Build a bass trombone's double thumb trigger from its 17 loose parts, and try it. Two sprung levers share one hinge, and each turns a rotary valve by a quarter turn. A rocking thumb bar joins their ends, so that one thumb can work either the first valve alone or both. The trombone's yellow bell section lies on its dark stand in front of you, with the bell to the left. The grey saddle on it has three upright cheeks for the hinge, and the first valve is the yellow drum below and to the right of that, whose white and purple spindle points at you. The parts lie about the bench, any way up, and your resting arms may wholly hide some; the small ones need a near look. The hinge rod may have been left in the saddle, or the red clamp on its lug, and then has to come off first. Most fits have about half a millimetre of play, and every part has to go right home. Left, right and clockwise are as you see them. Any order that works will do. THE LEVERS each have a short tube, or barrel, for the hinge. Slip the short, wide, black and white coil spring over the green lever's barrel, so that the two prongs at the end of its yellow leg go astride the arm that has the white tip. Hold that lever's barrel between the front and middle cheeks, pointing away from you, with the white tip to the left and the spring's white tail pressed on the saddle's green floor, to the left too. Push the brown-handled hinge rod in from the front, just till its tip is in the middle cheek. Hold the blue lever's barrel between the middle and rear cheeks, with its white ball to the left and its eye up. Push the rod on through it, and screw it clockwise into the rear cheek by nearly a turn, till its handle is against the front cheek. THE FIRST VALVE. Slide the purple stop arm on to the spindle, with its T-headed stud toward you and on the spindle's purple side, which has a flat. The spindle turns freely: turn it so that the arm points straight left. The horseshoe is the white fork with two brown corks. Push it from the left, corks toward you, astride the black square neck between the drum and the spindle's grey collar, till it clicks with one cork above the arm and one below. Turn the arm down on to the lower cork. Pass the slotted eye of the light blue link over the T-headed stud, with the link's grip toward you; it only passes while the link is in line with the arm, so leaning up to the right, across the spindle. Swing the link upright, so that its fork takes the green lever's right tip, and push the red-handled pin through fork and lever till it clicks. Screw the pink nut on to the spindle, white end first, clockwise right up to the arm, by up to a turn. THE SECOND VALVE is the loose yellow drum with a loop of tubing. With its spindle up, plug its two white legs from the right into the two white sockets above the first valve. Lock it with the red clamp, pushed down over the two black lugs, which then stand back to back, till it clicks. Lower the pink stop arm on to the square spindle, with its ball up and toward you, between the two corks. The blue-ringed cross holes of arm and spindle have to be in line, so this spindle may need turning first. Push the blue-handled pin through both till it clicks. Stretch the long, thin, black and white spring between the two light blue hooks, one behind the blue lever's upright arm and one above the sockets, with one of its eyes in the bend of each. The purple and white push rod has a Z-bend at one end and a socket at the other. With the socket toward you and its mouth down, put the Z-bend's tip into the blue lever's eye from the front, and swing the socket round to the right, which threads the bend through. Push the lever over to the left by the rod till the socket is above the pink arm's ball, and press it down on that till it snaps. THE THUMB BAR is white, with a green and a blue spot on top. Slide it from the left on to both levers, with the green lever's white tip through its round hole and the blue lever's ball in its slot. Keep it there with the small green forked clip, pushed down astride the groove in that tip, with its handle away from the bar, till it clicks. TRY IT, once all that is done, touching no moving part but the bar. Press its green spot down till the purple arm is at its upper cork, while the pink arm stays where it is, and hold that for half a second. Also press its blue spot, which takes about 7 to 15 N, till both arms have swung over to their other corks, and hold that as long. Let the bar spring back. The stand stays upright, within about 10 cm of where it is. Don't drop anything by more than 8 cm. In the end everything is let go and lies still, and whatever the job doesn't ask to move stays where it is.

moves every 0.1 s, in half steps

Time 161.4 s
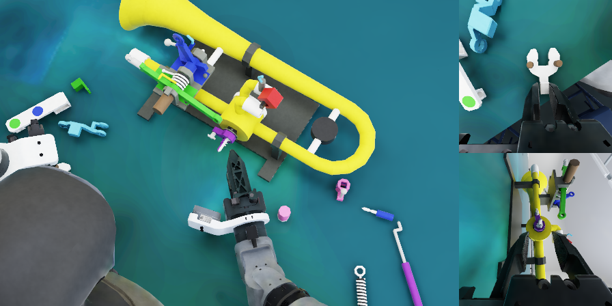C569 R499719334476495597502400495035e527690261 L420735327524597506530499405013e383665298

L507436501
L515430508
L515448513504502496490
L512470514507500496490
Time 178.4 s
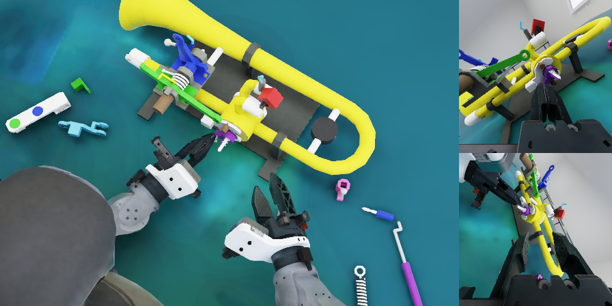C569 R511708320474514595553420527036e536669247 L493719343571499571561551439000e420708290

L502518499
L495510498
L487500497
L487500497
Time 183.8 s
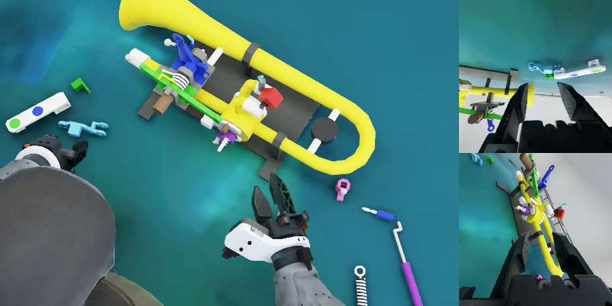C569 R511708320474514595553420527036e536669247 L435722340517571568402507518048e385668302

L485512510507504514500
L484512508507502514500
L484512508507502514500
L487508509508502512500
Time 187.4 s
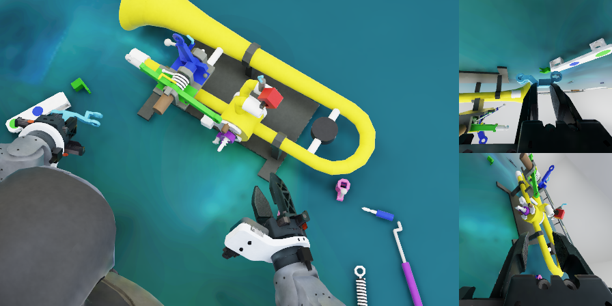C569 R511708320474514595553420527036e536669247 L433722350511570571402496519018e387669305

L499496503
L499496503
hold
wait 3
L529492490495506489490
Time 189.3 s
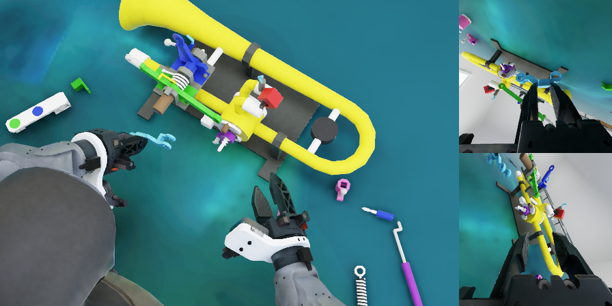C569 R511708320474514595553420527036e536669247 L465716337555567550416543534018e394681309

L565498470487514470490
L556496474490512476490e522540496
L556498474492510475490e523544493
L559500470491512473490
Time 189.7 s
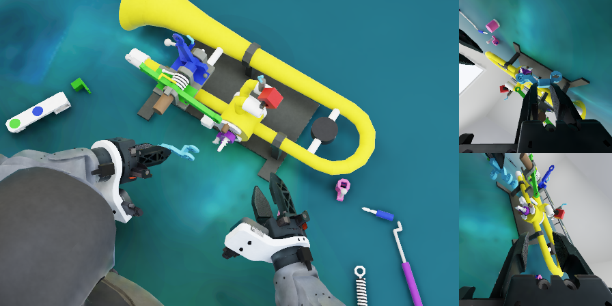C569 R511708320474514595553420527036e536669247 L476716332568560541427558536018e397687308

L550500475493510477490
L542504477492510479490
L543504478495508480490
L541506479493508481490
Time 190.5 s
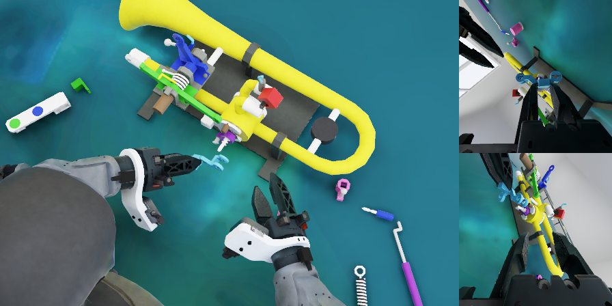C569 R511708320474514595553420527036e536669247 L487717329580550534440571537018e403694308

L518498504498504496490
L517498503496504496490
L520498504497504495490
L518496500
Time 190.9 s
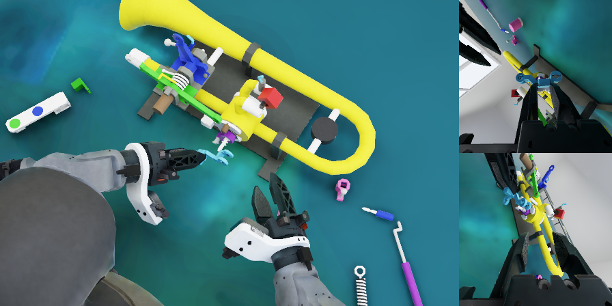C569 R511708320474514595553420527036e536669247 L489717331580549533441572537018e405694309

L512496496
L510496493
L509494491
L509496491
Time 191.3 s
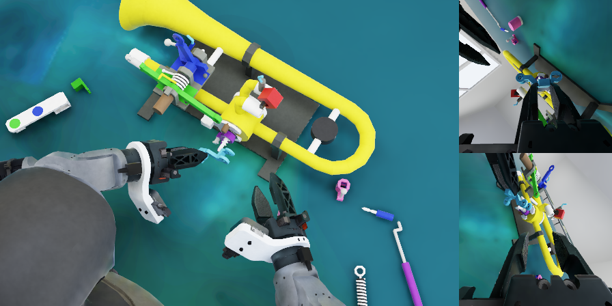C569 R511708320474514595553420527036e536669247 L489717332581549533441572537018e405694309

L509494491
L507494492
L504496496
L503498496
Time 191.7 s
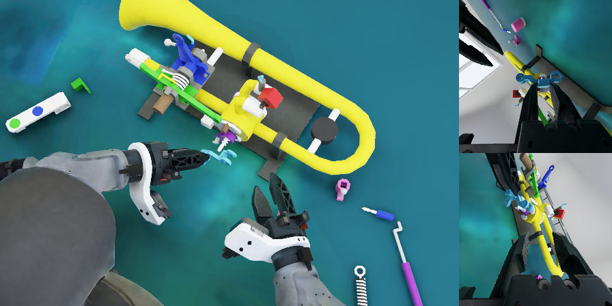C569 R511708320474514595553420527036e536669247 L490717331581548532442573537018e406694309

hold
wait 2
L503500505497498499490
L505502511496498497490
L506502513496496497490
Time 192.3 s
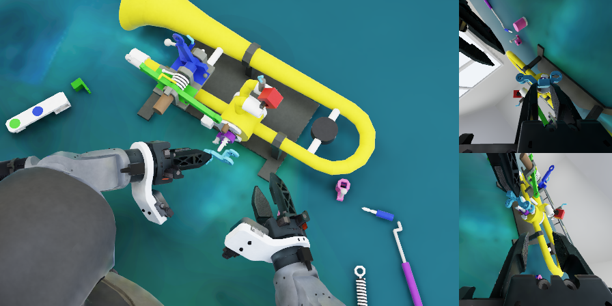C569 R511708320474514595553420527036e536669247 L491717331582548532443574536018e406694309

L501502511
L499500507
L499500507
L499500507
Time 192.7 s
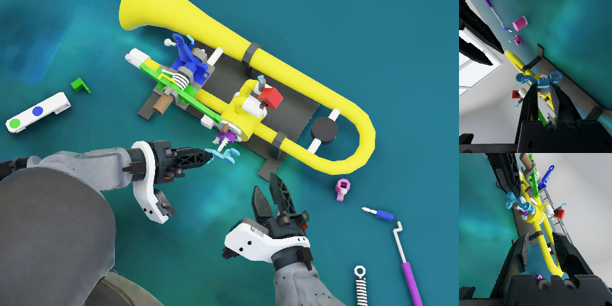C569 R511708320474514595553420527036e536669247 L491717331582548532443574535018e407694310

L499500507
L498498505
L500498504
hold
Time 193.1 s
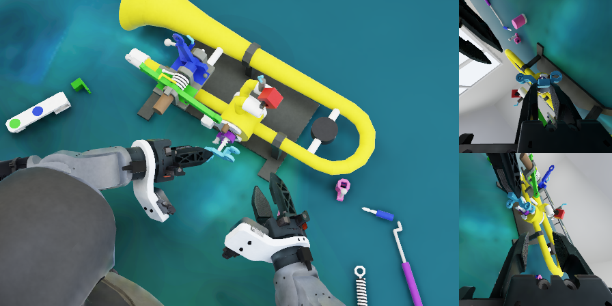C569 R511708320474514595553420527036e536669247 L491717332582548532443574535018e407694310

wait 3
L500500500498500501490
L500500500496498502490
L503502505
L504502509
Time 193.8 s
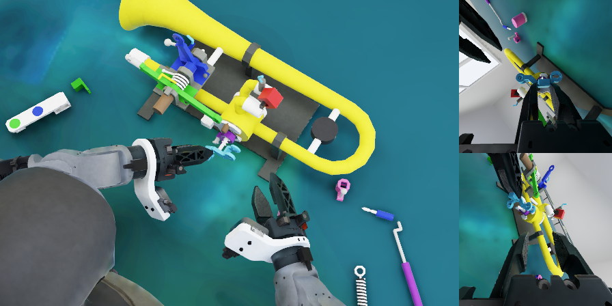C569 R511708320474514595553420527036e536669247 L491717333581548533442574534018e408694310

L504502509
L504502509
L507500510
L505500506
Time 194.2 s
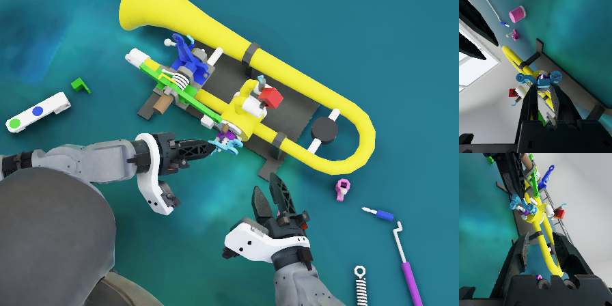C569 R511708320474514595553420527036e536669247 L492717335581549533442574533018e409694311

L505502506
L507500510
L508500512
L508500512
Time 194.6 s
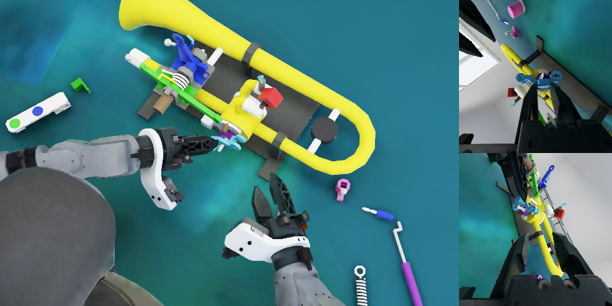C569 R511708320474514595553420527036e536669247 L493717337581549533442574533018e410694312

L508502512
L508500512
L506498513
L504496513502500499490
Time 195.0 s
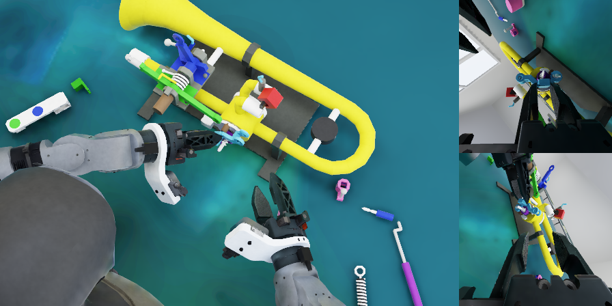C569 R511708320474514595553420527036e536669247 L495717339581549532442574534018e412693313

L502496508
L500500500500500500490
hold
L498498501
hold
L496498502491502487490
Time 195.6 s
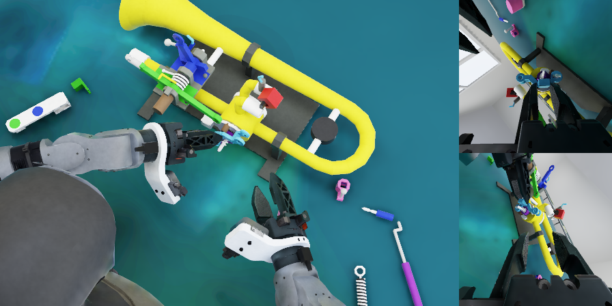C569 R511708320474514595553420527036e536669247 L495717339582548532443575534017e411693313

L493498504482506473490
L489498505475506463490
L489500505474504462490
L489500505473502460490
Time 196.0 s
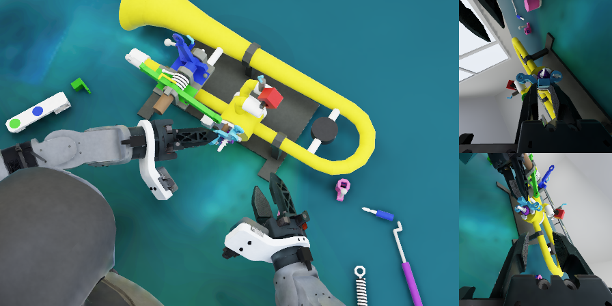C569 R511708320474514595553420527036e536669247 L493717339591533524461589523017e409694311

L488500508475502459490
L493500504482500473490
L496500502490500489490
hold
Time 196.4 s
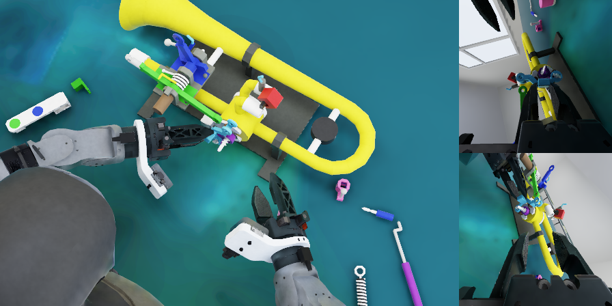C569 R511708320474514595553420527036e536669247 L492716340595522522474595515017e409695310

hold
hold
hold
hold
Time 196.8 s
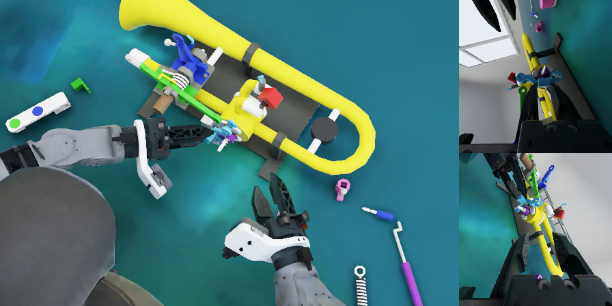C569 R511708320474514595553420527036e536669247 L492716340595522521474596514017e409695310

hold
L496500500494500487490
L492500502487500475490
L490502503482500469490
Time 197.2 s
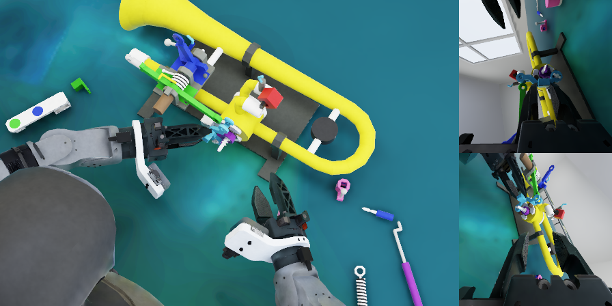C569 R511708320474514595553420527036e536669247 L492716340597515521483598510017e409695310

L492506502481500467490
L493506504479500466490
L492506502479500466490
L494504501486500480490
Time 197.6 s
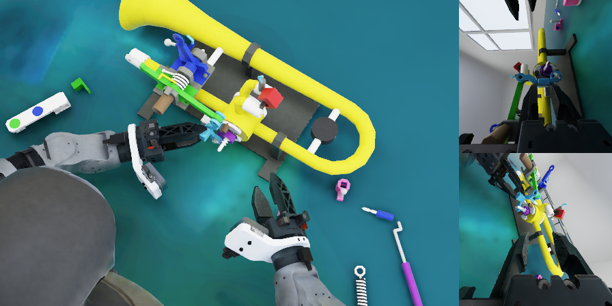C569 R511708320474514595553420527036e536669247 L490717342598498521503600498017e412697309

L497502499494500492490
hold
hold
hold
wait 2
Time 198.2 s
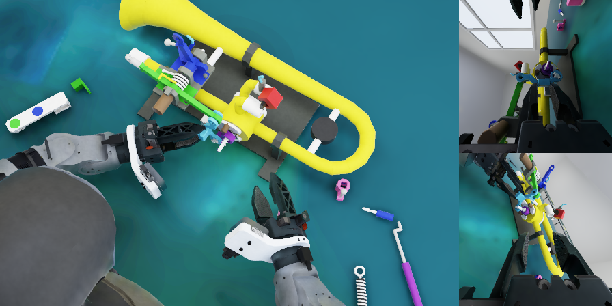C569 R511708320474514595553420527036e536669247 L490717342598496521505600497017e412698309

hold
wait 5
L500500500502500504490
L500502500503500505490
hold
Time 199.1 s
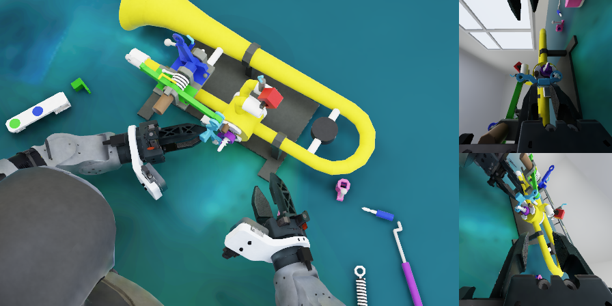C569 R511708320474514595553420527036e536669247 L490717341598497521503600497017e412697309

hold
hold
hold
R500466500500500500505
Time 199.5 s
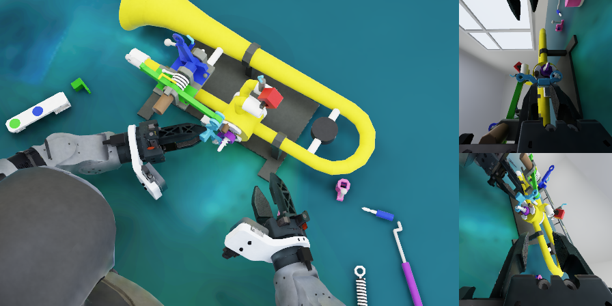C569 R511708320474514595553419527037e536668247 L490717341598497521503600497017e412697309

R501432502500500500505
R497440504
R493472504
R496496502
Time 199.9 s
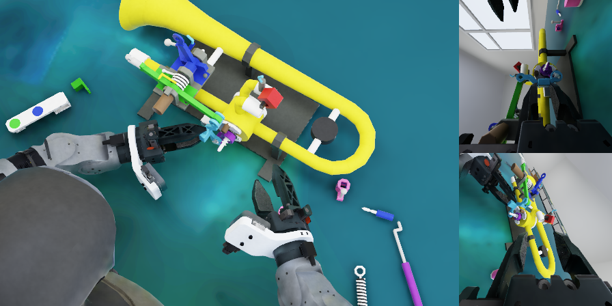C569 R511700320474514595553419527040e537662245 L490717341598498521503600498017e412697309

hold
R498498501500500500500e500498500
R493496499500494500500e499498498
R483494497499488498500e500498496
R474490493499482498500e498500492
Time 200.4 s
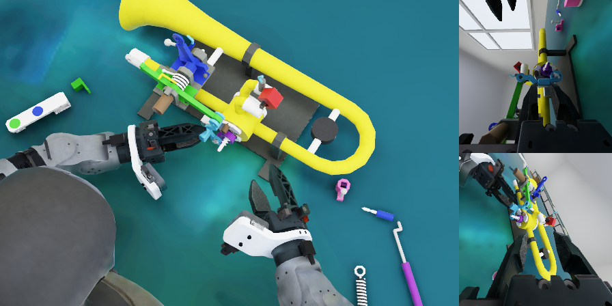C569 R509700319470515594552420530040e537662245 L490717341598498521503600498017e412697309

R465488488501476493500e497500490
R456486484502468490500e497498490
R449484479503462487500e497498490
R447488471501458484500e497498486
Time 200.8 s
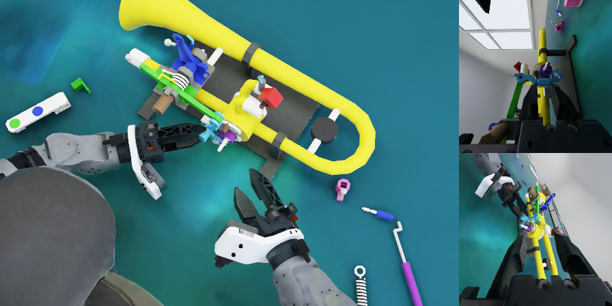C569 R502698316454518587542418539040e536662242 L490717341598498521503600498017e412697309

R448494463498456479500e496498484
R450496458500452473500e496496484
R454502449499450467500e496494484
R461512441496448462500e495492485
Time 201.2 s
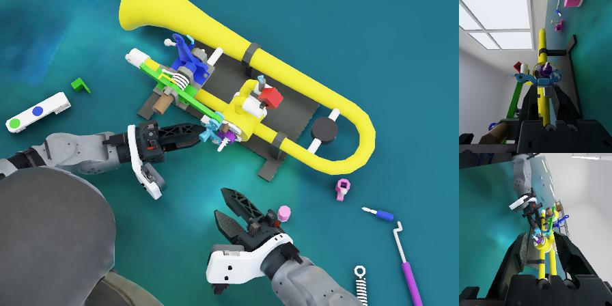C569 R494699307435529570517415551040e535661239 L490717341598498521503600498017e412697309

R472522436494450456500e495490485
R486528431494448452500e495490485
R500538428491450446500e495490485
R518542428488452441500e495488485
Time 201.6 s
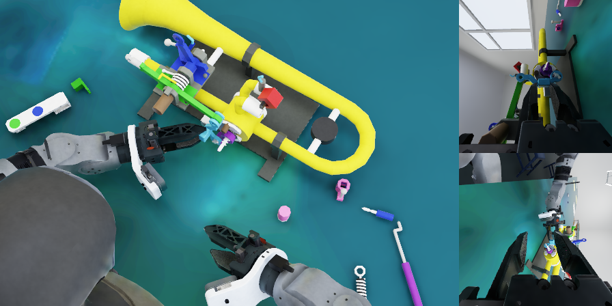C569 R492706294429553546477420556040e534660236 L490717341598498521503600498017e412697309

R537546430488456437500e494486487
R549544433487456435500e494486487
R563540437487460435500e495488489
R573536441486464436500e496488491
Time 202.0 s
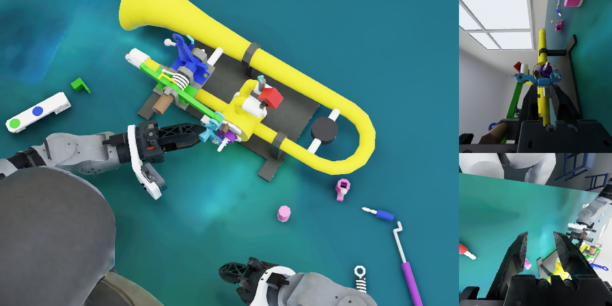C569 R500714282446581523436443551040e533657234 L490717341598498521503600498017e412697309

R582530445484468437500e496486491
R587520454487470439500e495486494
R585512460487474444500e496488493
R581506466487478448500e496490493
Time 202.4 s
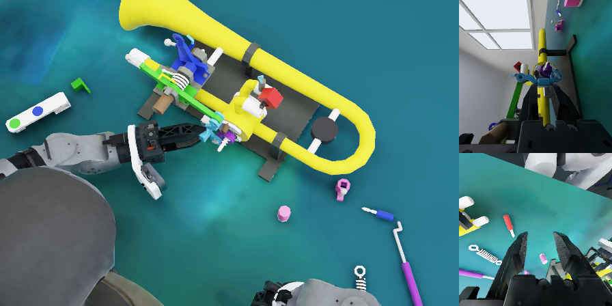C569 R514717273475596507413474541040e532655233 L490717341598498521503600498017e412697309

R574500474491482455500e496490496
R563498478491488464500e497492495
R548496485495490471500e498494496
R532496493497494481500e499496498
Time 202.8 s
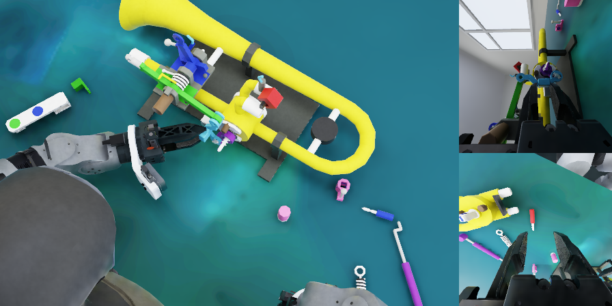C569 R523717269493600502406493535040e532654232 L490717341598498521503600498017e412697309

R519498493497498490500e499498498
R510500497
R505502497
R504502498
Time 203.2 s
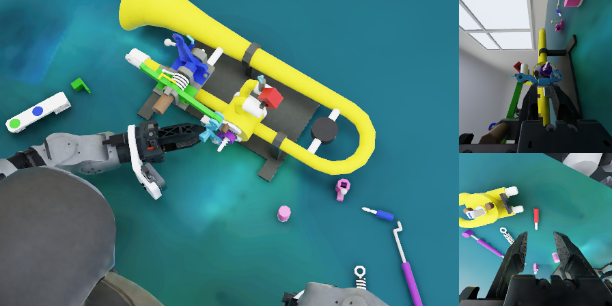C569 R524717269496600501406496533040e532654232 L490717341598498521503600498018e412697309

R505502497
R505502497
R503502496
R501502497
